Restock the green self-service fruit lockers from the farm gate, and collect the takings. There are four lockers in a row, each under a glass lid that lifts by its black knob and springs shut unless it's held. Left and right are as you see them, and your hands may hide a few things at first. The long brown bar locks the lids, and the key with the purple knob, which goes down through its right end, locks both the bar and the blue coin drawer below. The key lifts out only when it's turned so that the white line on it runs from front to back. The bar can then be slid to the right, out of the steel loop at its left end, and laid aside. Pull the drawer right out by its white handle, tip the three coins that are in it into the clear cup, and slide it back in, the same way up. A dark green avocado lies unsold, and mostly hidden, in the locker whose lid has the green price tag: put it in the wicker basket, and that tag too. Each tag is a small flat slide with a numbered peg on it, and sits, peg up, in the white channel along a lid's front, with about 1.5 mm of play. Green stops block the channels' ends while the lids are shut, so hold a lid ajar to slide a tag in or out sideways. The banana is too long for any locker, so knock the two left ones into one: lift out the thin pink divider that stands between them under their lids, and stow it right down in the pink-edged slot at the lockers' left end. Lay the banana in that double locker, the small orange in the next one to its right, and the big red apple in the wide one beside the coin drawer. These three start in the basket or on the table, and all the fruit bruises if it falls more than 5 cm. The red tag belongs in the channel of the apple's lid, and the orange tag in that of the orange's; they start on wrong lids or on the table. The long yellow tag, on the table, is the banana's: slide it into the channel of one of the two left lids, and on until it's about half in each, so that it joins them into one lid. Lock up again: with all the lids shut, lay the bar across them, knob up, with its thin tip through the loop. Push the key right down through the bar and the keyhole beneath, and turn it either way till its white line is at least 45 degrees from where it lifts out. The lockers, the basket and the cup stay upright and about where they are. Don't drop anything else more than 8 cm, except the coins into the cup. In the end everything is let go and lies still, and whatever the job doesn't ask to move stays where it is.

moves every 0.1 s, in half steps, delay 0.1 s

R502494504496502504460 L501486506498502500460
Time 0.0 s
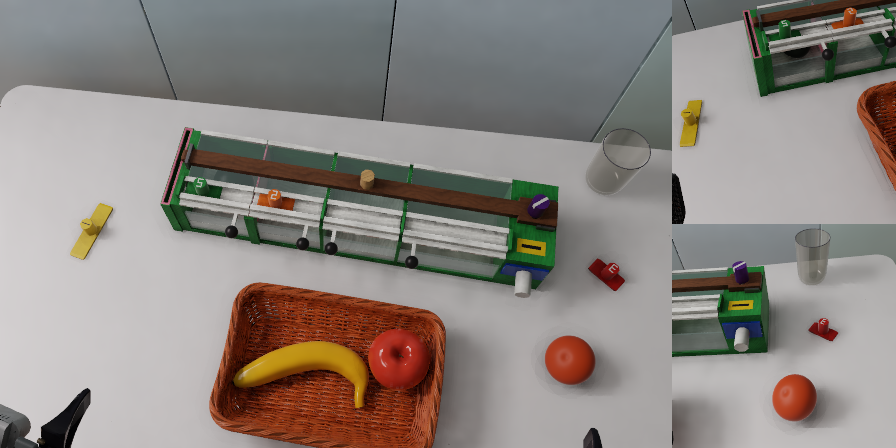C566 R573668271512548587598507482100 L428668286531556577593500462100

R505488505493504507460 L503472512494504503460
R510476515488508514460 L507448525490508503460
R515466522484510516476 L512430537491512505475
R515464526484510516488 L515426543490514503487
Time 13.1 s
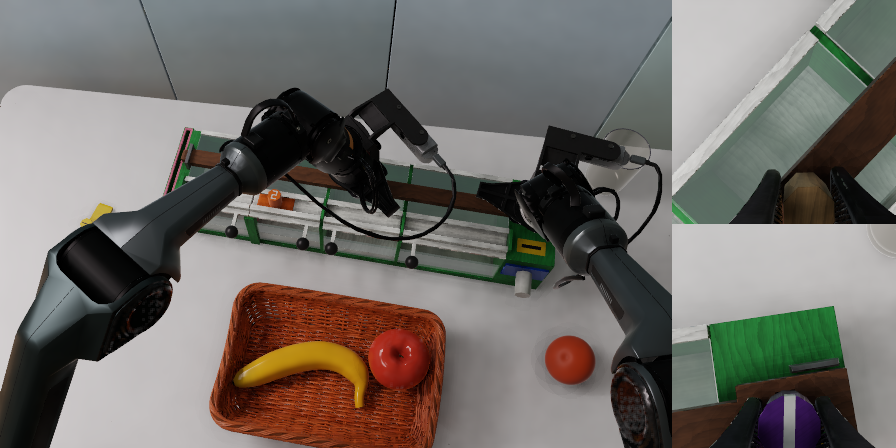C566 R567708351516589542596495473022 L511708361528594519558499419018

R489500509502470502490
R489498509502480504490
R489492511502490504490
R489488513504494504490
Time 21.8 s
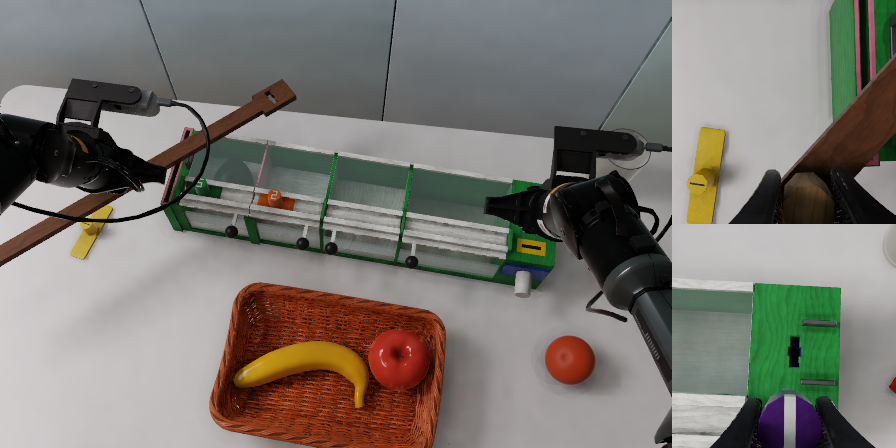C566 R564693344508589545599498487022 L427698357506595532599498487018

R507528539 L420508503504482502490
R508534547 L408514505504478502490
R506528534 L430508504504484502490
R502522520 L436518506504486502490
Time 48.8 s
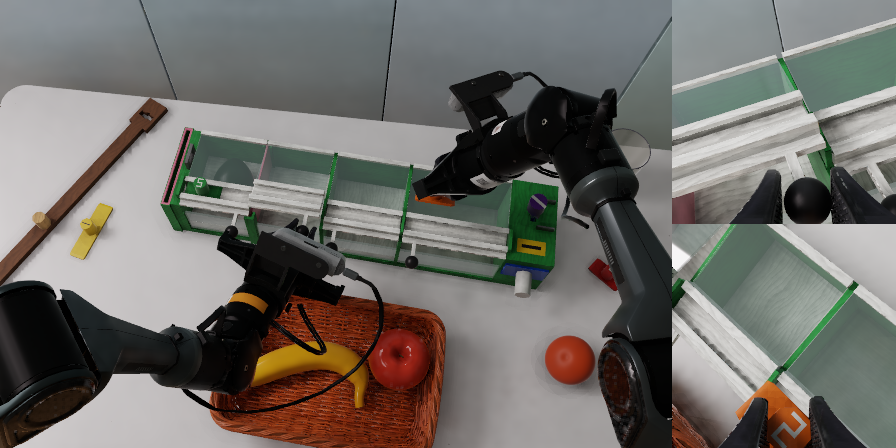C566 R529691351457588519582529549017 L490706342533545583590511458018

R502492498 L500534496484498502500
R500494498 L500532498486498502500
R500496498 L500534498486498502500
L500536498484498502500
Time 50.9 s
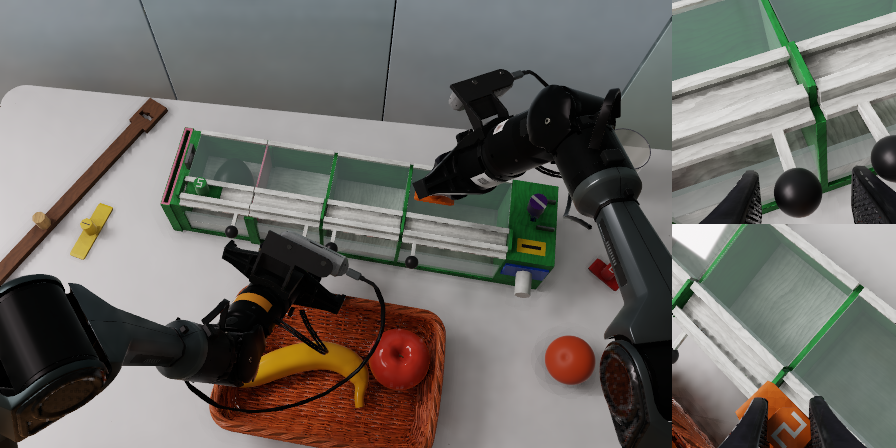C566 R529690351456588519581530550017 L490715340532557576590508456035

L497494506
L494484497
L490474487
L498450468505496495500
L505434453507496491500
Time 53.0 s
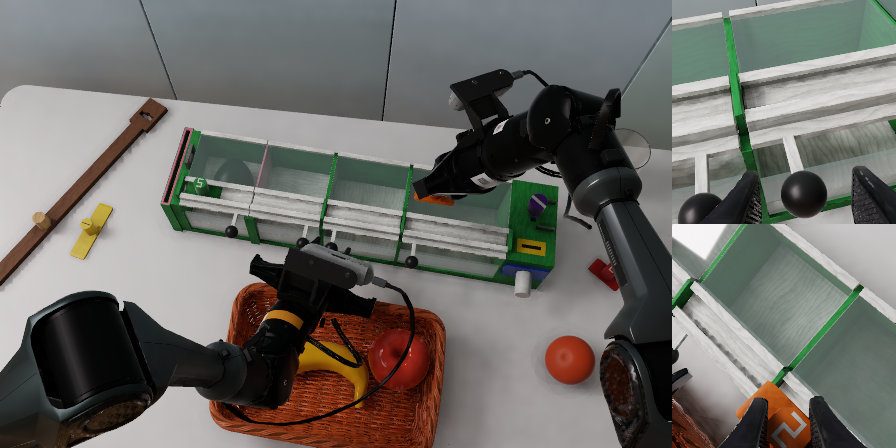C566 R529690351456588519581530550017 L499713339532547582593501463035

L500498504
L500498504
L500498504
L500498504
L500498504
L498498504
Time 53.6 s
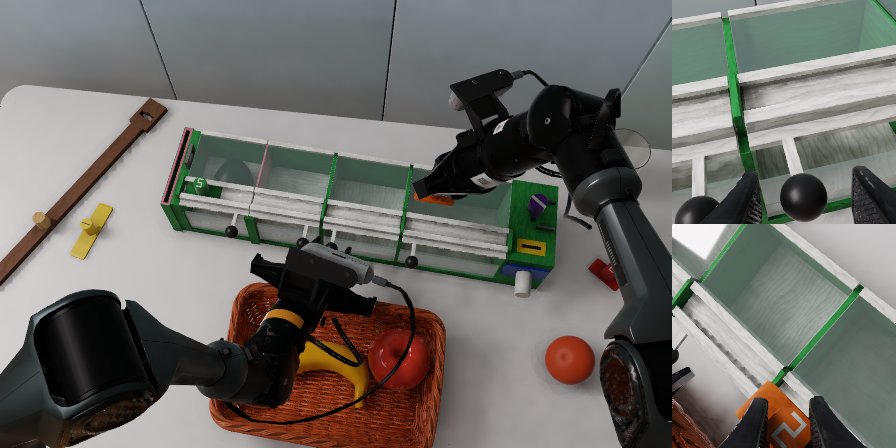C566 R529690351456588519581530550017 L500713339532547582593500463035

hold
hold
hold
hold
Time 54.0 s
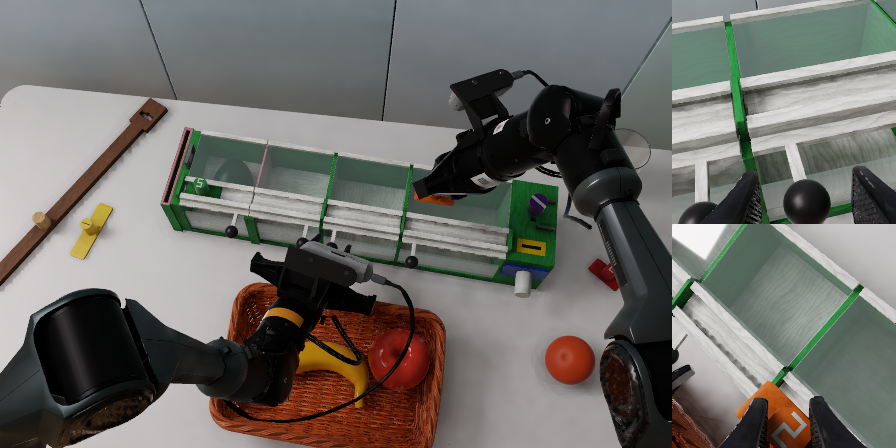C566 R529690351456588519581530550017 L499713339532547582593500463035

L500500500500500500476
L500500500500500500476
L500500500500500500486
L500500500500500500494
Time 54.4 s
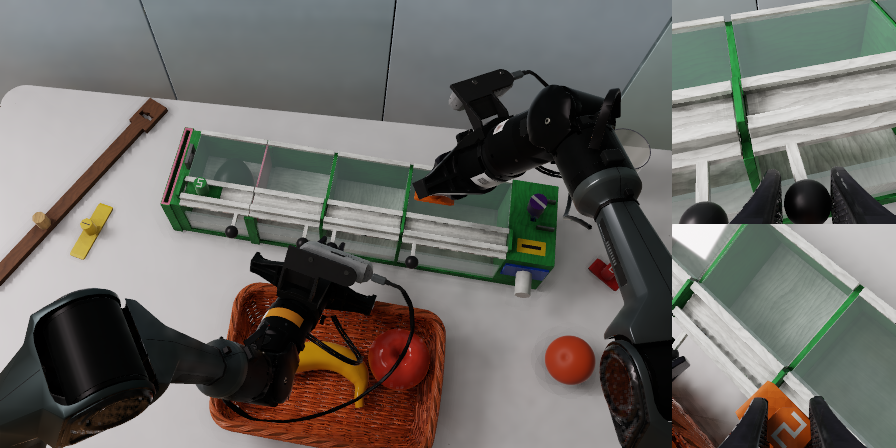C566 R529690351456588519581530550017 L499713339532547582593500463018

L500500500500500500494
L500500500500500500494
R500514500 L500492500502500500504
R500528500 L502482500
R500540502 L502460504508500499500
R501542508 L503444506510500499500
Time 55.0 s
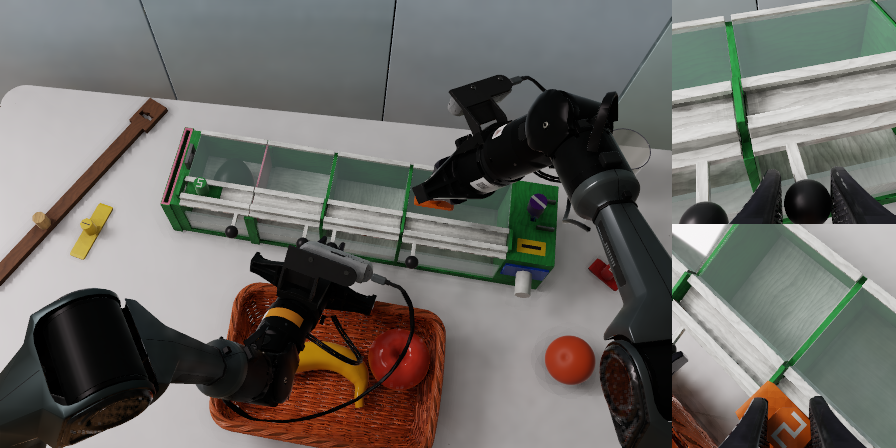C566 R529692349456588518581531550017 L499713339532547582593500463018

R501536510 L501442506512500497500
R501526510 L501442510512500497500
R501518508 L501448512512500497500
R501512506 L501450512510500499500
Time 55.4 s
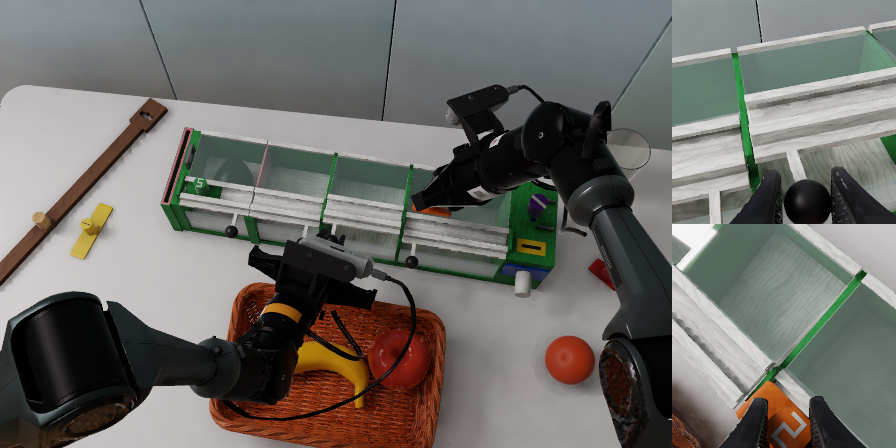C566 R529696350456588519581530550017 L499706340533543584593501463018

R501510506 L501454512510500499500
R501510506 L501458512508500499500
R501510506 L501466510508500499500
R501508506 L501468510506500499500
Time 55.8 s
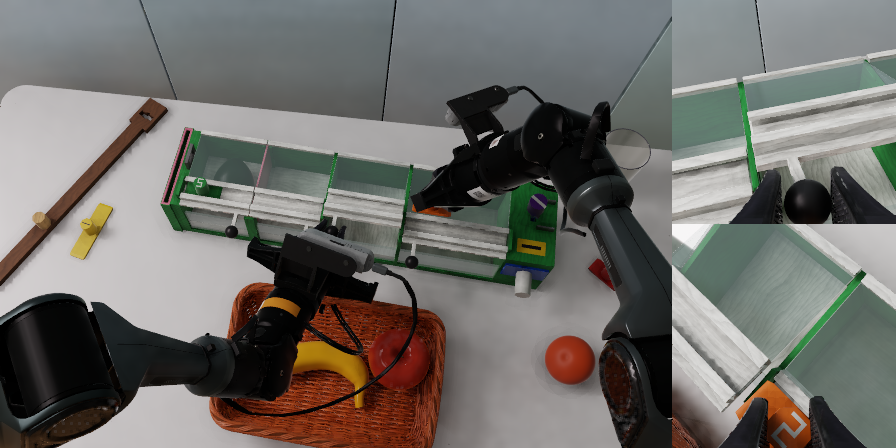C566 R529697350456588519581530550017 L500702341533540585593501463018

R500506504 L501470512506500499500
L501468512506500499500
L501474510
L501480508
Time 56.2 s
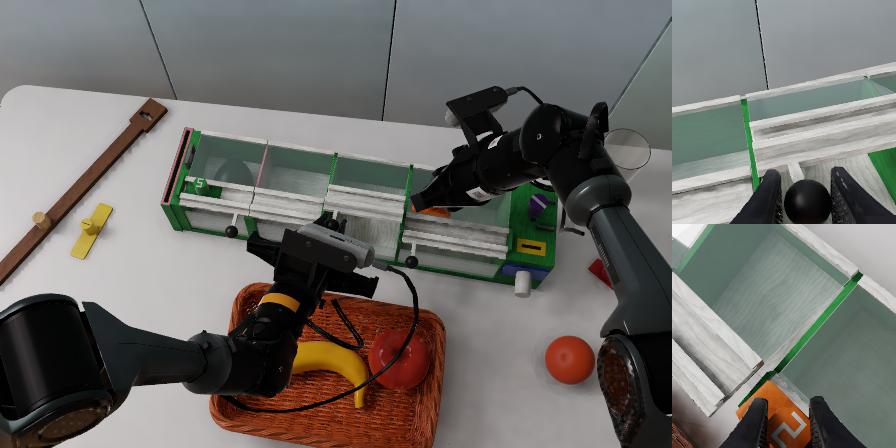C566 R529698350456588519581530550017 L500699342534538586593502463018

L501486506
L500488504
L500488504
L500492504
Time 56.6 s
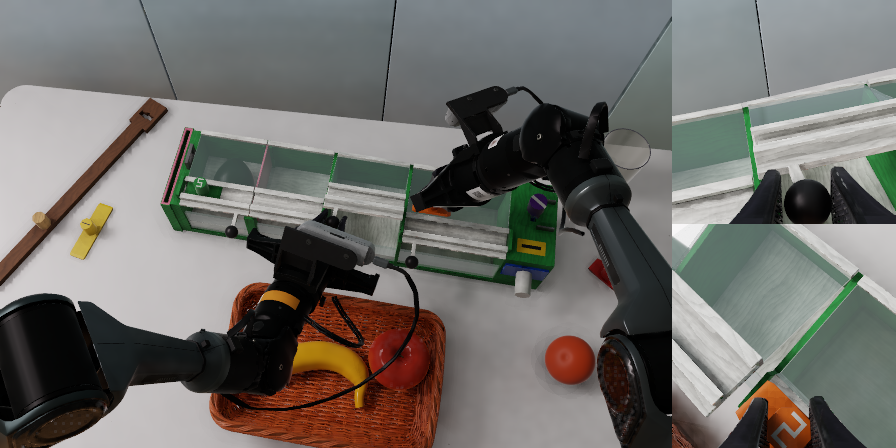C566 R529698350456588519581530550017 L500698343534537586593502463018

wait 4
R498498500
R496498500
R490498501
R484498502500500502500
R486496504
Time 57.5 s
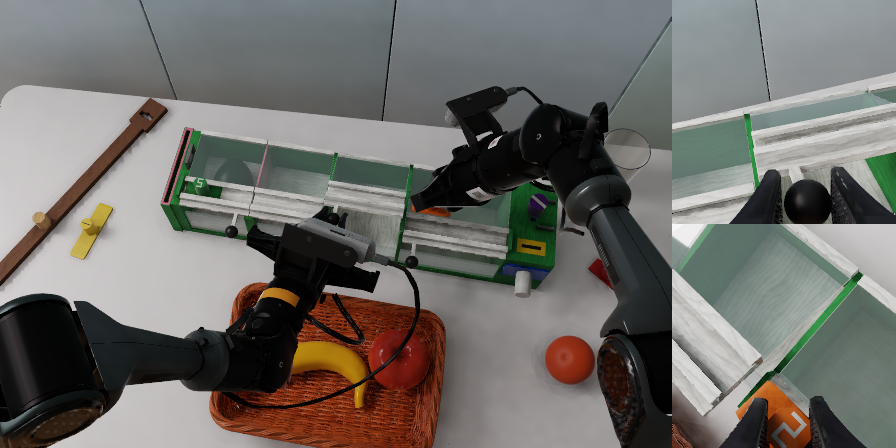C566 R529698350456588519581530550017 L500697343534537586593502463018

R480496502
R476496503
R476498503
R476498503
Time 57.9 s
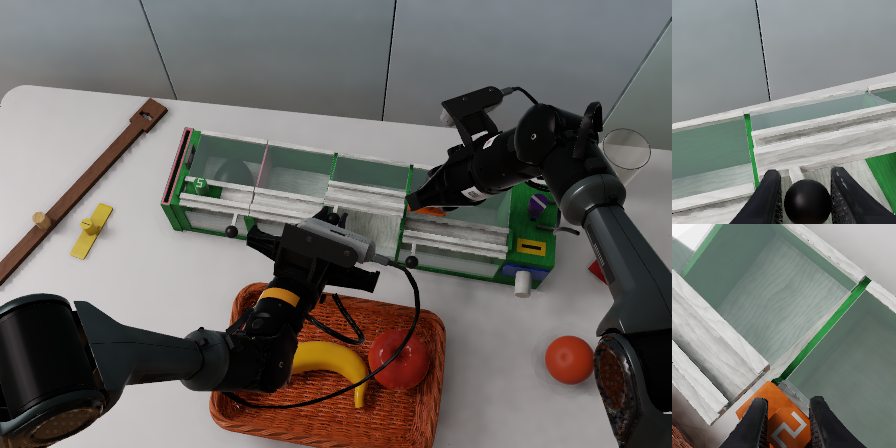C566 R527698351455587519581531550017 L500697343534537586593502463018

R476498503
R478498503
R476498503
R476498503
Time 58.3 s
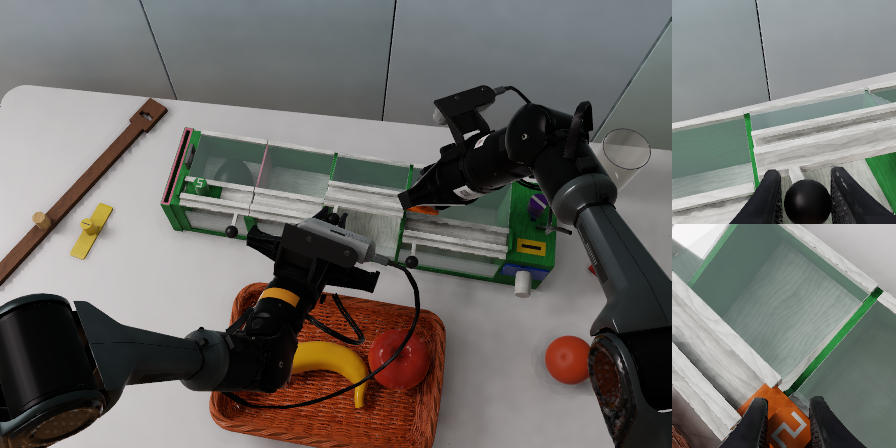C566 R525698351455587519581531550017 L500697343534537586593502463018

R476498503
R478498503
R478498503
R480498502
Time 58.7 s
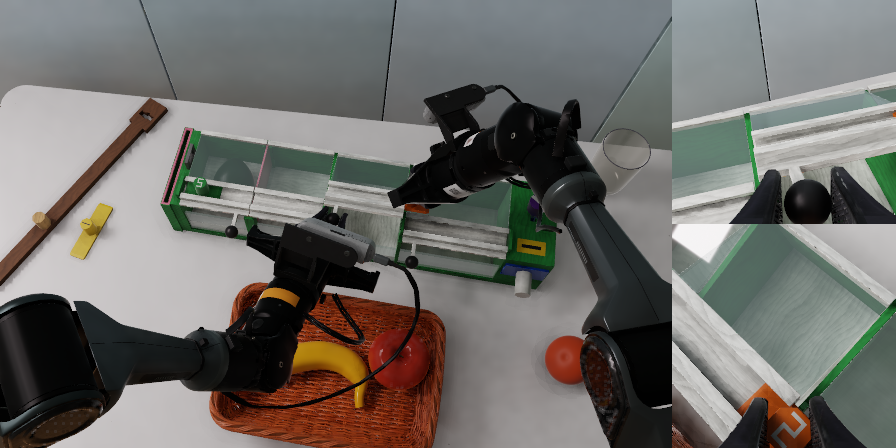C566 R522698352454587519581531550017 L500697343534538586593502463018

R480498502
R480498502
R482498502
R480498502
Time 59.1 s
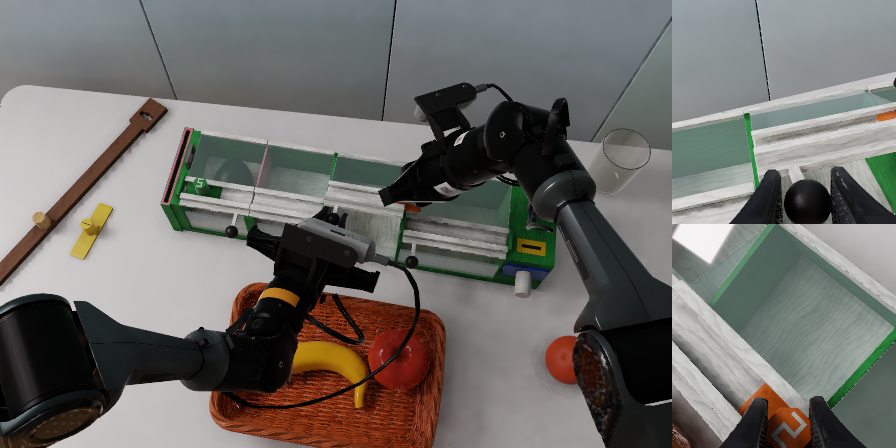C566 R519698352454587519581531550017 L500697343534538586593502463018

R480498502
R480498502
R480496502
R480498502
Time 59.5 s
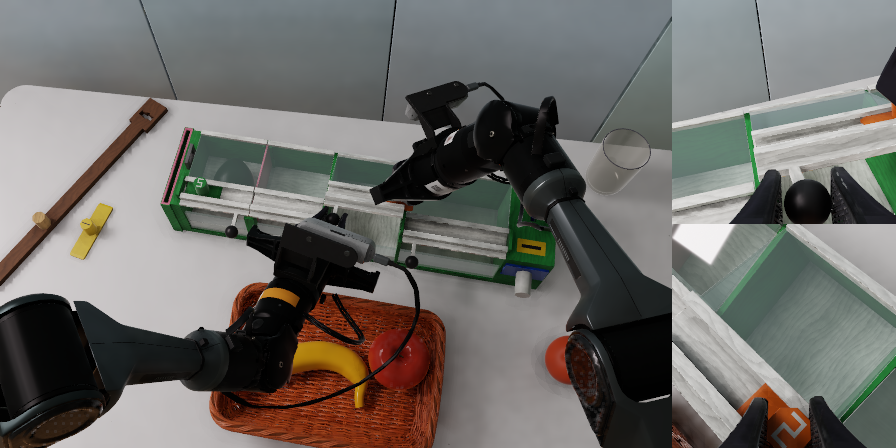C566 R516698353455587519581531550017 L500697343534538586593502463018

R482498502
R482498502
R480496502
R482496502
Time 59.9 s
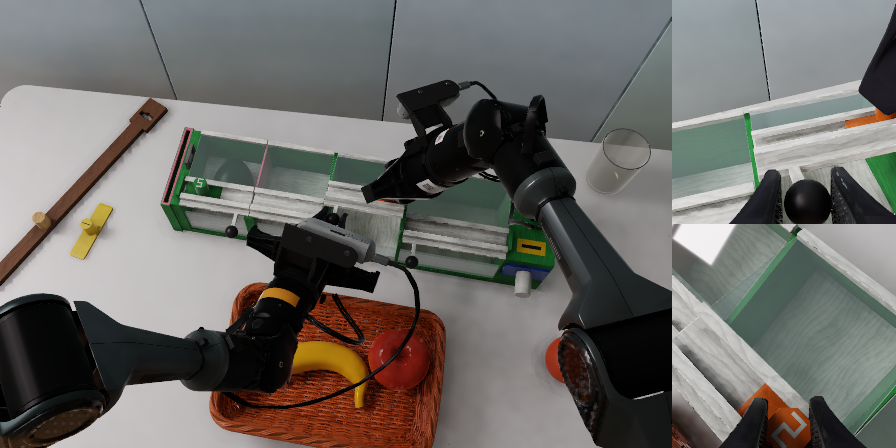C566 R514698353455587519581531550017 L500697343534538586593502463018

R486498502
R488498499
R492498499
R494498499
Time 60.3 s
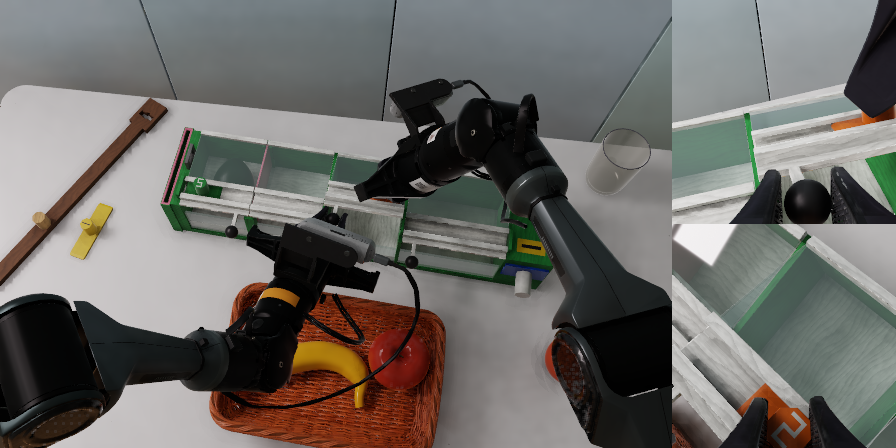C566 R512698353455587519581531550017 L500697343534538586593502463018

R496498498
R496498498
R496498500
R496498498
R498498500
R498498500
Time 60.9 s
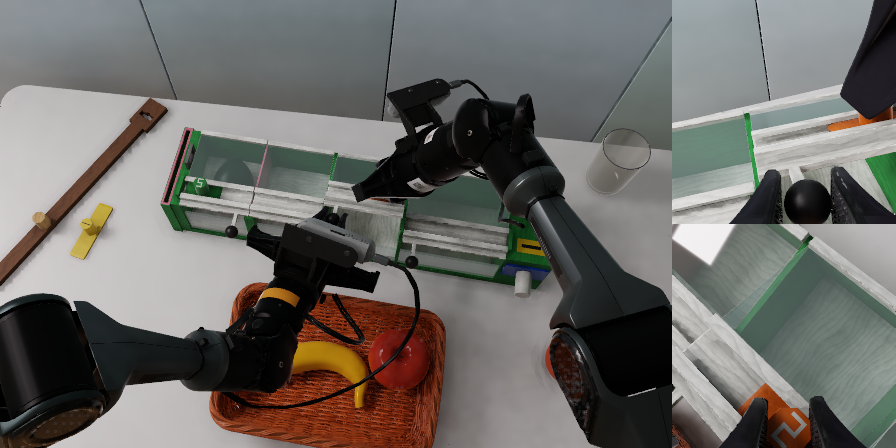C566 R512698353455587519581531550017 L500697343534538586593502463018

hold
hold
hold
hold
R500500498498498502515
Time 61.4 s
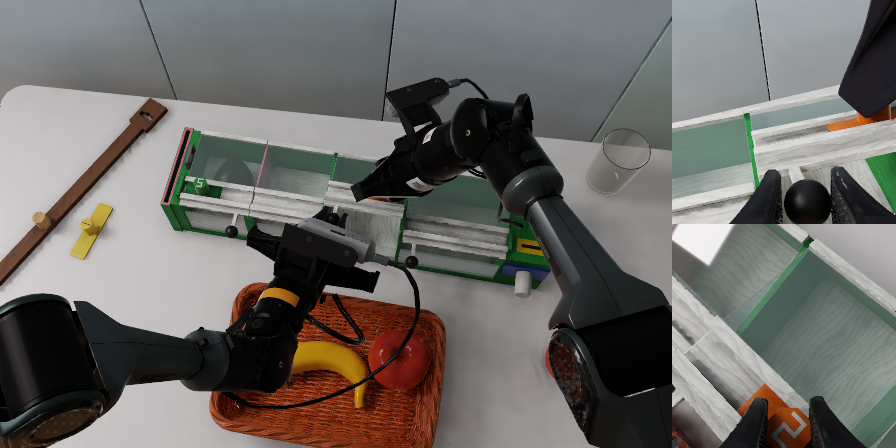C566 R512698354455587520581530550017 L500697343534538586593502463018

R500500498498498502515
R500500498500498500509
hold
hold
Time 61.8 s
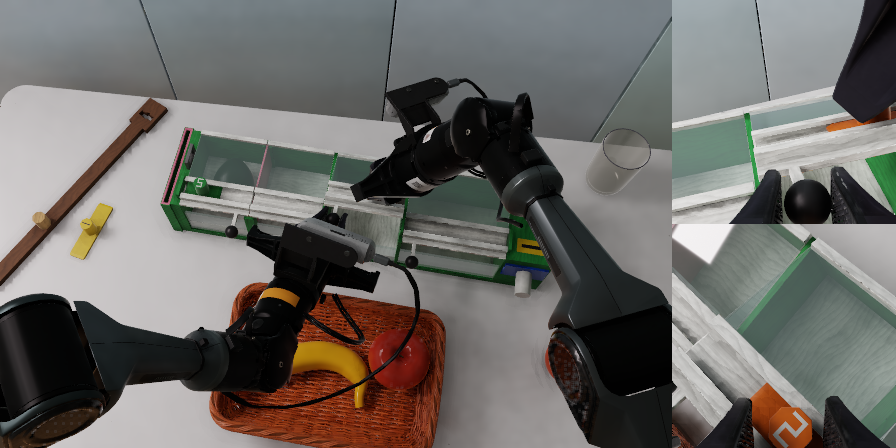C566 R512698353455587519581530550030 L500697343534538586593502463018

hold
R506490497500502500500
R511478495
R534472482494510501540
R557468469492520499540
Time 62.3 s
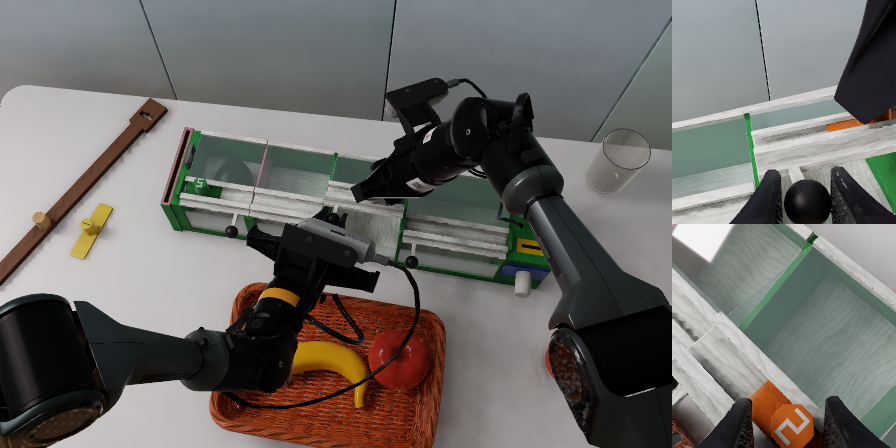C566 R512697353455588518581531551037 L500697343534538586593502463018

R573484457490528497539 L500492504
R579504450487532495520 L501484508
R577518451487530493508 L501480512
R577522455489532493500 L505464522
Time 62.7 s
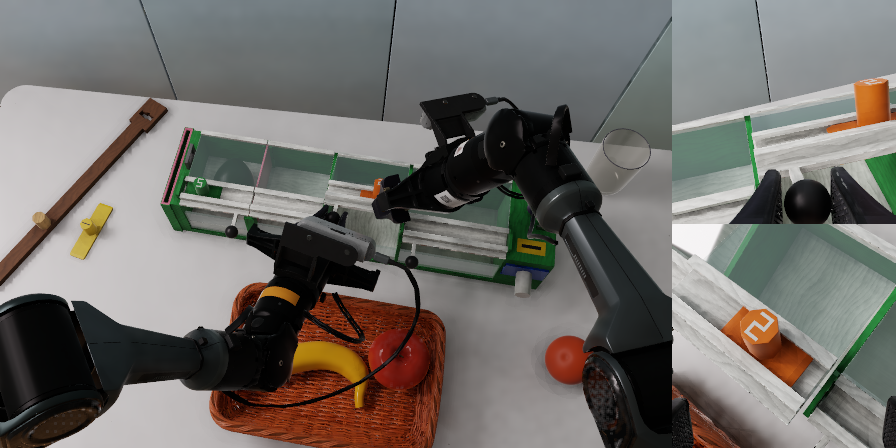C566 R522695345458589517586533538083 L500696344534537586593502463018

R577522457489532493500 L506454530
R577522457491532493500 L506450536496502500500
R577522455491532493500 L509452541494502501500
R577522453491532493500 L510456547494504503500
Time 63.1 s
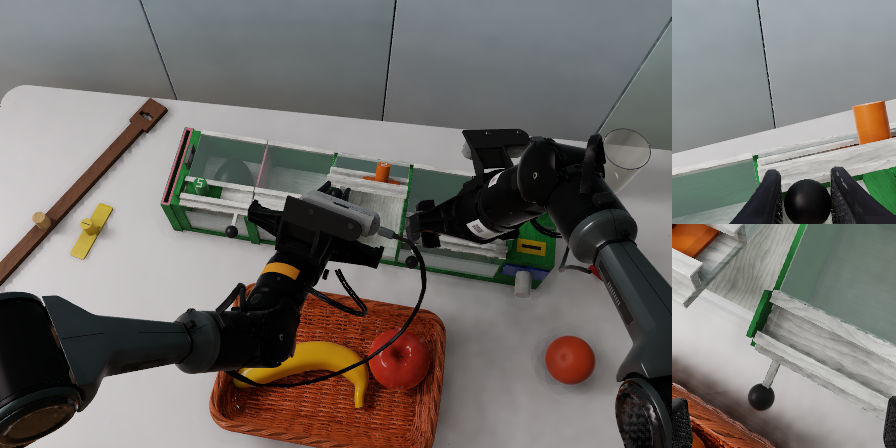C566 R533699337464592517592532521083 L501688349534536587593502463018

R577522455491532493500 L510458549494504503500
R577522455489532493500 L510466553492504503500
R577524453489532493500 L511472557492504503500
R577524451489532493500 L511474559492504503500
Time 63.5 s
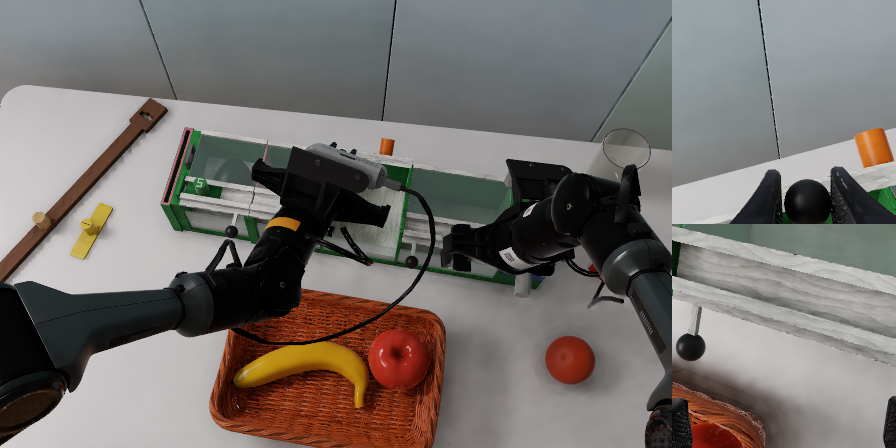C566 R544703328469594515595530504083 L503681358534538586593502462018

R579524450489532493500 L511480563494504503500
R579524450489532493500 L514486565496504502500
R577524451491532493500 L514488567
R577526451489532493500 L514496569496504502500
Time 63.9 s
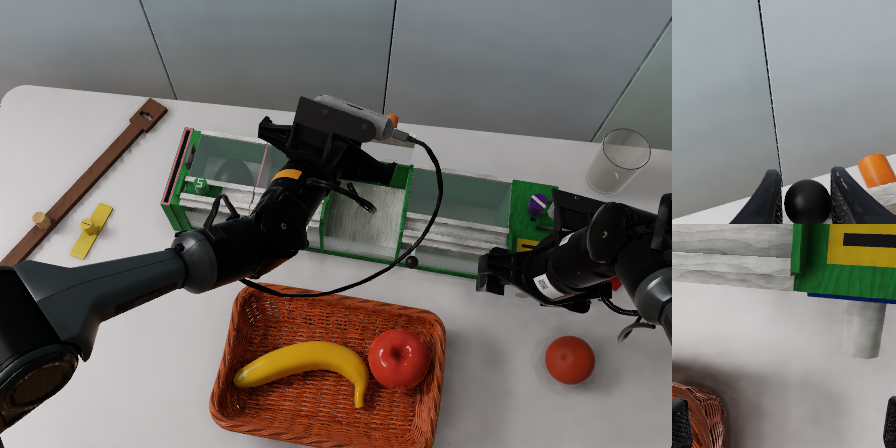C566 R556707320474596513595527486083 L505677370535540585592501461018

R577526451489532491500 L514504569494504503500
R575526451489530491500 L514508567494504503500
R552516466493520493500 L511508543496504502500
R547514468495518495500 L510512537496504502500
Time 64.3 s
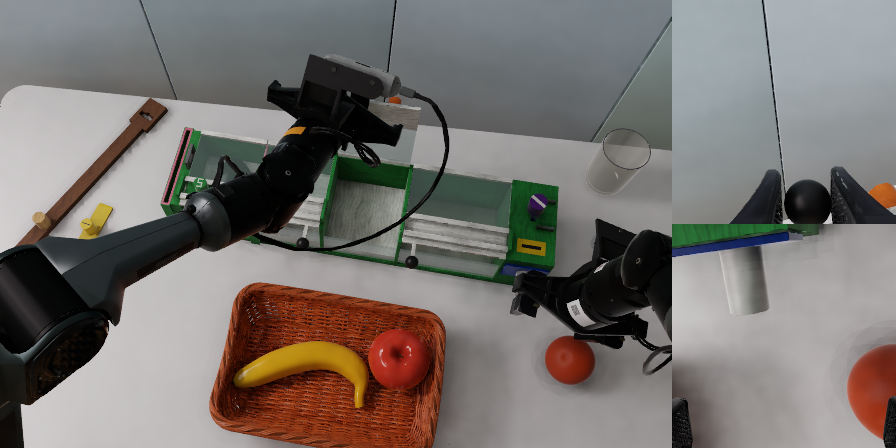C566 R568712311480597509592522467083 L507677382535542584592501461018

R545512471495518495500 L510514535
R543514469493518495500 L510516535498506502500
R539512473495516495500 L507516529498506502500
R534510478496514496500 L507514523498506502500
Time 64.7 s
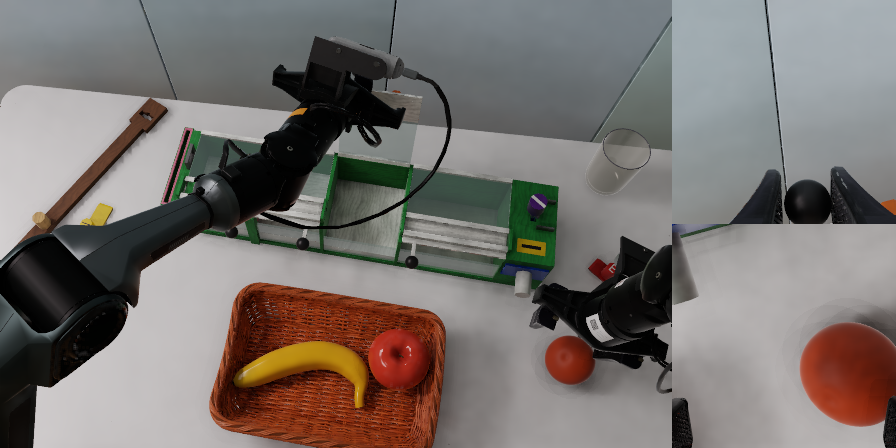C566 R573714307482598508589520460083 L508679388536543583592501461018

R528508481498510496500 L506512519
R524506483498508496500 L506512515
R520506484498508496500 L506510513
R520506486498508496500 L506510513
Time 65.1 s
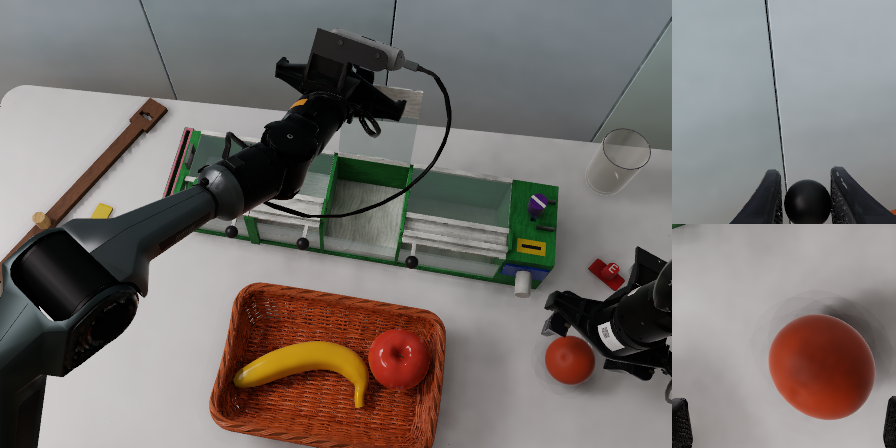C566 R576715305482598507587519455083 L509680391536543583592501460018

R520506486498508496500 L504510514
R520506486498508496500 L503510512
R515504488500506496500 L503508508
R511502491 L502506504
